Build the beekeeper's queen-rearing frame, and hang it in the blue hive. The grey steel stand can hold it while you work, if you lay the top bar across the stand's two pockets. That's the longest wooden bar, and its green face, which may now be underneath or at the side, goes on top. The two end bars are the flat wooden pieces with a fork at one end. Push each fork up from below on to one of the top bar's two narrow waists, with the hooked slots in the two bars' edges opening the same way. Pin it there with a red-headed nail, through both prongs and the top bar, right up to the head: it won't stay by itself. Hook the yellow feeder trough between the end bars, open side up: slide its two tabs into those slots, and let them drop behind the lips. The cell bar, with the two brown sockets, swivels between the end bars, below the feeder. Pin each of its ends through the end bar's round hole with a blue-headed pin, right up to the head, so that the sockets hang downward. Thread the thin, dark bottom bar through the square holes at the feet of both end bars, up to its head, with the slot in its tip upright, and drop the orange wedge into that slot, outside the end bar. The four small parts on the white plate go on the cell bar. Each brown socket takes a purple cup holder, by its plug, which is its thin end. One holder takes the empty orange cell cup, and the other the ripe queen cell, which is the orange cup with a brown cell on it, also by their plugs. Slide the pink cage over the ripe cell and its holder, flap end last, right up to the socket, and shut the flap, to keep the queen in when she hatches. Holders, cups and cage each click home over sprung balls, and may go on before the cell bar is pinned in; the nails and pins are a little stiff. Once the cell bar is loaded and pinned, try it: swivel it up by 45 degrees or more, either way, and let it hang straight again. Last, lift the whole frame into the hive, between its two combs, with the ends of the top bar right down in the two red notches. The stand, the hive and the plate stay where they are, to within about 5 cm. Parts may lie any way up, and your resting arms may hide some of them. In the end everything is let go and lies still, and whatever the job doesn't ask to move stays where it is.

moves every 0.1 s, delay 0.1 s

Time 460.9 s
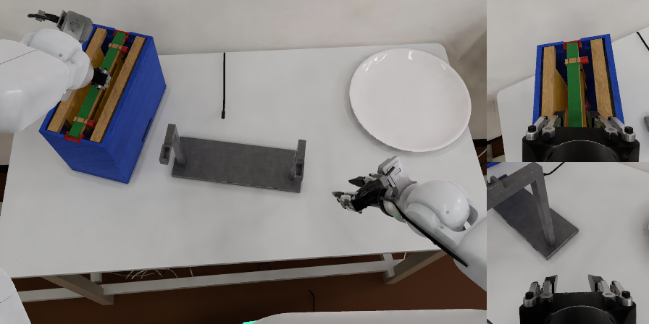C566 R552748343467584543582502558050e633661245 L418715394496589545594518472036e423588293

R460507489497509499500 L500494496
R456506489497509500500 L500494497
R455508489496510501500 L500494497
R454508492496510501500 L499494497
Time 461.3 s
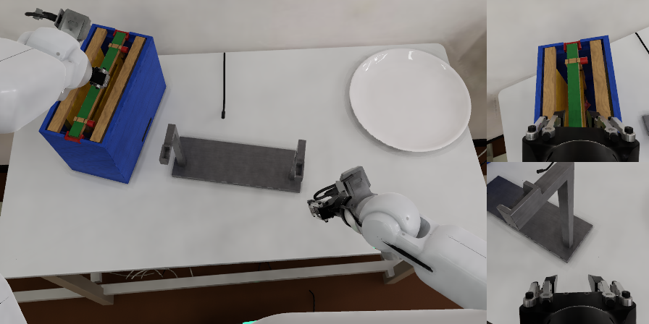C566 R539752339477587544590502543050e626670251 L419713393496589545594518472036e423586291

R453507494497510501500e469525526 L500494496
R453507499497510501500e467519532 L500493496
R457505504497509500500 L500492497
R456504506497509500500 L499491497
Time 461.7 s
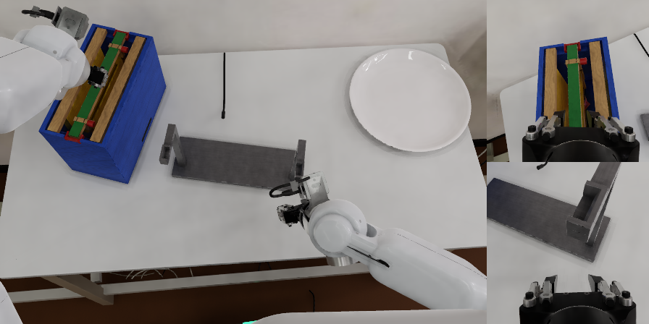C566 R524755337485589543596503528050e613681260 L419710392496589545594518472036e422584290

R455505507497509500500 L500490498
R455505510497510501500e456510534 L500490498
R456505511496510501500e457503537 L501490498
R460503515497509499500 L500490498
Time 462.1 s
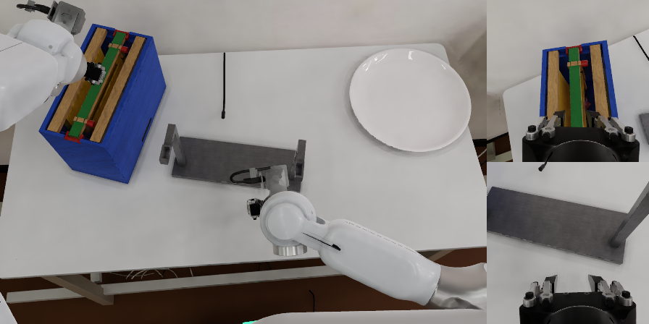C566 R509758339492591540599503512050e596688269 L419706391496589545594519472036e422581288

R459502515498509499500 L500489499
R460503511497508500500 L500490500
R471501507498505500500e471494521 L500494500
R478501507499505500500e478490521 L500495499
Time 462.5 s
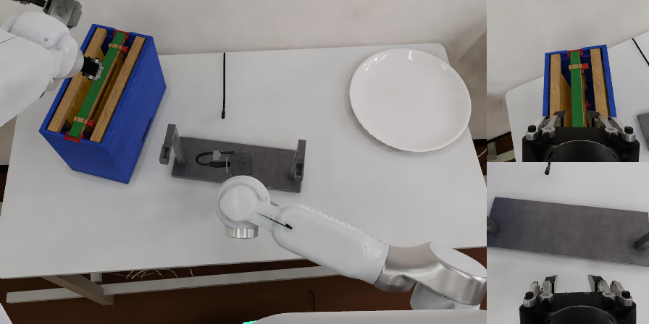C566 R496760344499593537600502499050e579690278 L419702391496589545594518472036e422579286

R483501509499505499500 L500495499
R482501507499504499500 L500495500
R482500505499503500500 L500496499
R486500504499503500500e487488516 L500497499
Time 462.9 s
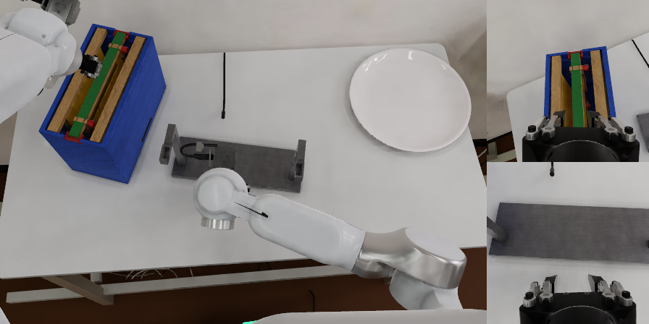C566 R490761346502593536600500492050e571688284 L419700391496589545594518472036e422577285

R489500503e492484518 L500497499e506497500
R492498507501501499500 L500498499e507497501
R492500505500502500500 L501498500
R491501503499502500500 L501498500
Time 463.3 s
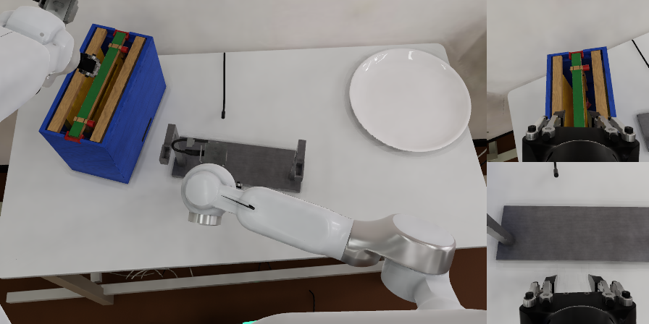C566 R486761348504594535599500488050e566684288 L418699391496589545594518472036e424576285

R491501502e492486514 L501498500
R494499502e496486513 L501498500
R499497505 L501500500
R499499502
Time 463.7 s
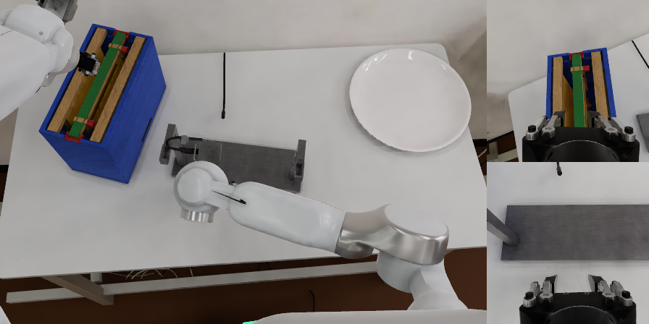C566 R484761348504594534599500487050e564681291 L418698391496589545594518472036e424576285

hold
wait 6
R501508506
R502516512
R504516512
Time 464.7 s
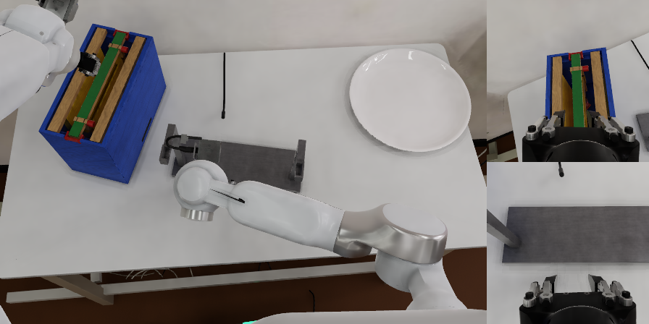C566 R483763350504594534599501487050e563680291 L418698391496589545594518472036e424576285

R503512511e495492507
R502506509e497489509
R506501512
R507500511500501500500
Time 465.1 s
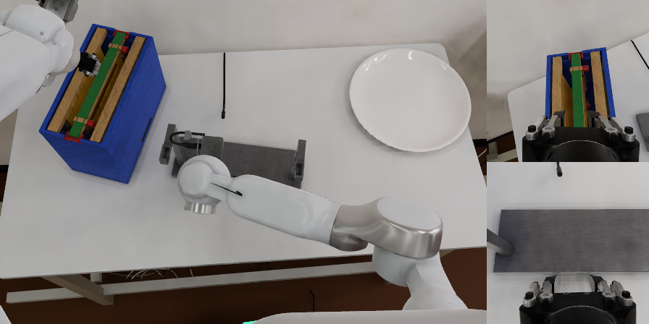C566 R484768354504594533599500487050e562679293 L418699391496589545594518472036e424576285

R510500511
R513498514
R516498517502503499500e505489508
R519497520502503499500e506487509
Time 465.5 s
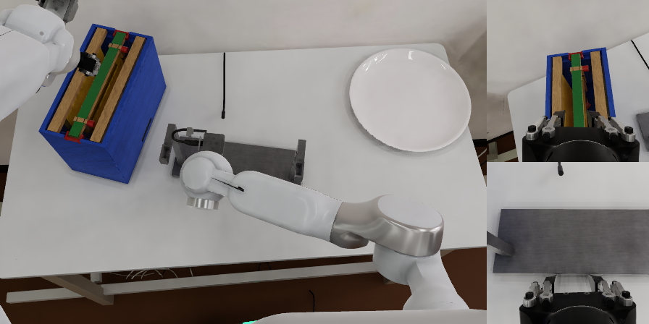C566 R484768354503595532599501488050e562677294 L418698391496589545594518472036e424576285

R522496522502502498500
R524496523502503498500
R523497522502504498500
R522497521502503498500
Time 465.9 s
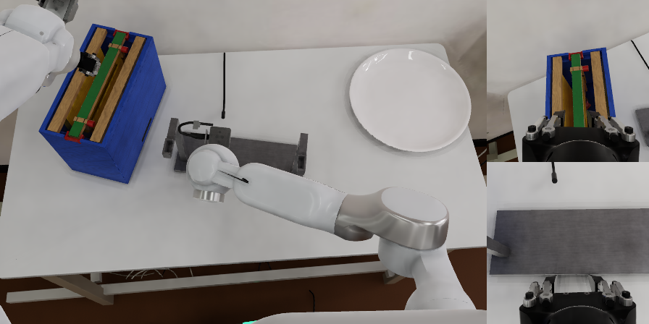C566 R487768358503595532599502487050e563675296 L418698391496589545594518472036e424576285

R522497521502503498500
R522497521502503498500
R523497521502503498500
R522497520502503498500e506490506
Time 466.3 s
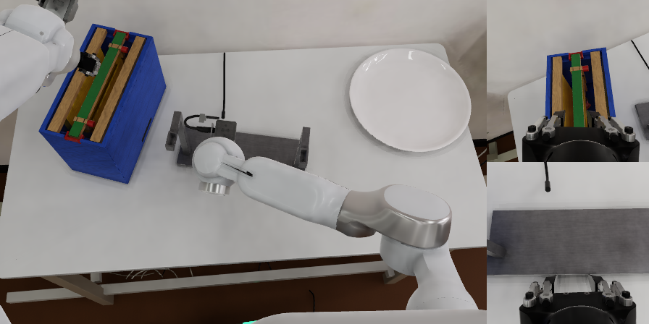C566 R491768362503595532599501486050e564673297 L418698391496589545594518472036e424576285

R521497519502503498500e506490506
R521496518502503498500
R521497518502503498500
R520497517502503498500
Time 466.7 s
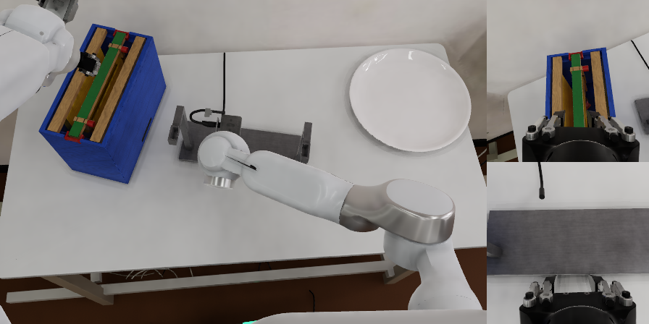C566 R493768365504595532599501485050e565672298 L418698391496589545594518472036e424576285

R520497517502503498500
R518497515502503498500
R516497513502503499500
R515497512502503499500
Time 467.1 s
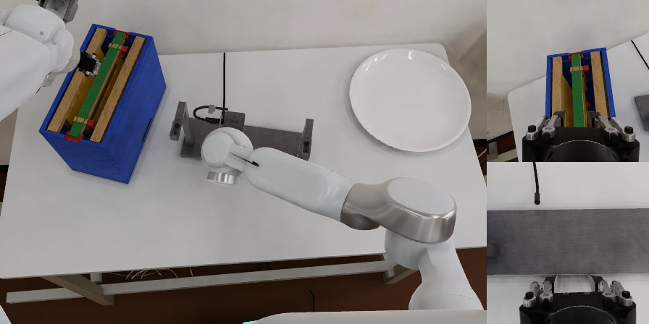C566 R494769367504595532599501484050e565671298 L418698391496589545594518472036e424576285

R514497511502502498500
R513497510502502498500
R513497510502502498500
R513497510502502498500
R513497510502502498500
R513497510502502498500
R508497504501502499500
R503496498501501499500
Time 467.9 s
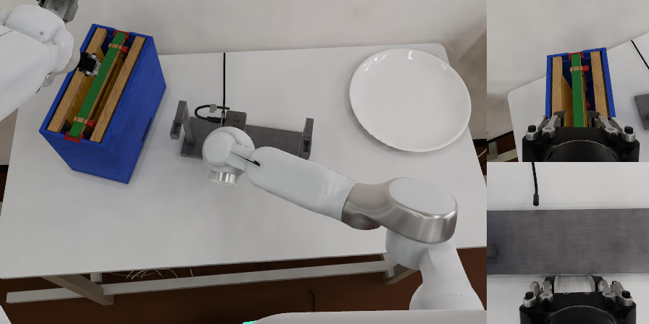C566 R495768367504595532599501484050e565671298 L418698391496589545594518472036e424576285

R500491494
R496488491499500501500
R504484495504499500460
R515481502510500498460
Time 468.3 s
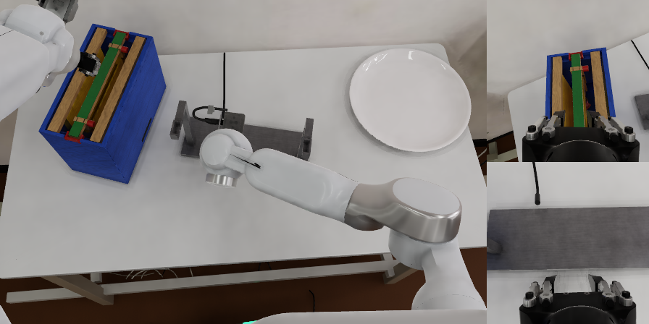C566 R494765365504594534599501484045e568671298 L418698391496589545594518472036e424576285

R525490504513500497461
R530498507516500496480
R534504506517500496494
R532505504516500496500
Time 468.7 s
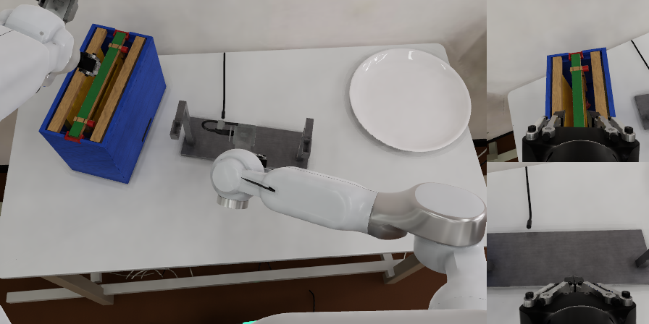C566 R503759370508584554599502484000e577671296 L418698391496589545594518472036e424576285

R533505504516500495500
R532505504516500495500
R532506504516500496500
R530506504515500496500
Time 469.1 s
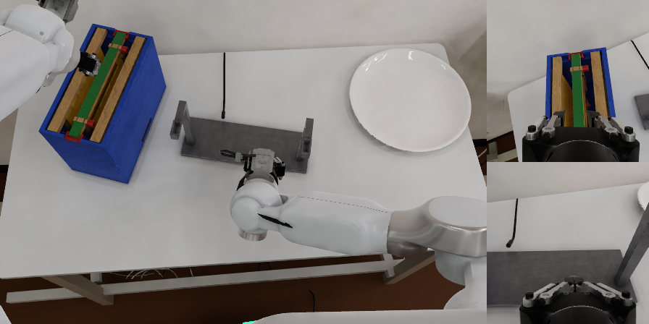C566 R514759374511566574599501484000e584673292 L418698391496589545594518472036e424576285

R521506500508500497500
R517506499505500498500
R517502502506500499500
R519505500505500498500
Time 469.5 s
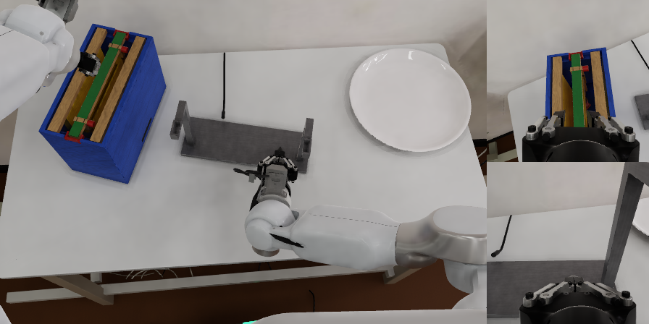C566 R522760376512555583599501484000e587675289 L418698391496589545594518472036e424576285

R516504500504501498500e506507491
R510503499e504507493
R509505497
R510503498
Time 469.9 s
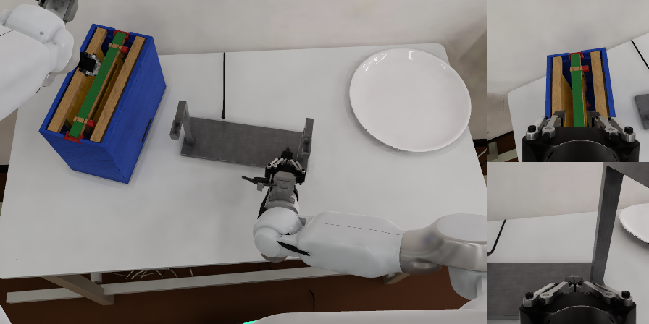C566 R526761376513551585599500484000e589677287 L418698391496589545594518472036e424576285

R510502498
R509502498
R509503497
R506502498
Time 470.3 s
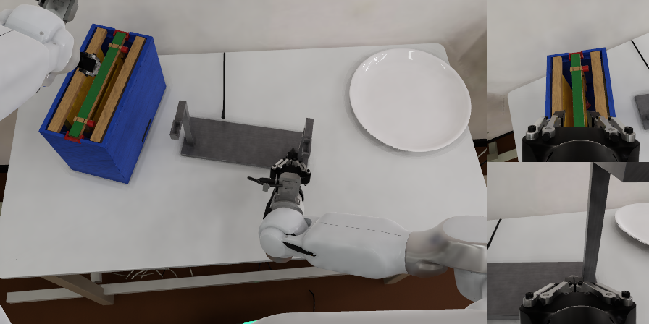C566 R529761376514551585599500484000e591676286 L418698391496589545594518472036e424576285

R503502498
R503501499
R503501499
R503501499
R503501499
R502501500
R502500500
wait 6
R506500499
R510500499
R513501499
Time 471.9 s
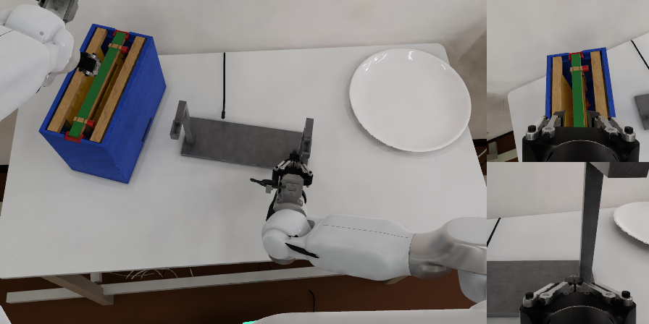C566 R530762375513551585599501485000e592676285 L418699391496589545594518472036e424576285

R516501499
R520501499501501499500
R522501500
R523502499
